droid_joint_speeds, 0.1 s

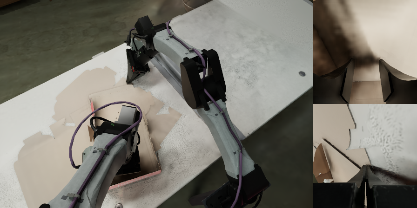R joints -4 156 136 -54 -39 14, 544 -154 15, 27 62 -74, -10 -74 -66, 0. L joints -42 113 74 -54 -9 -110, 256 -8 20, 7 16 -99, 93 -37 1, 43. Camera 99 -1 685, 39 -25 -89, -54 -84 0

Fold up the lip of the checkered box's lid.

[0.06, -0.04, -0.13, 0.14, 0.07, 0.09, 1.00, 0.00, 0.00, 0.00, 0.00, 0.00, 0.00, 0.50]
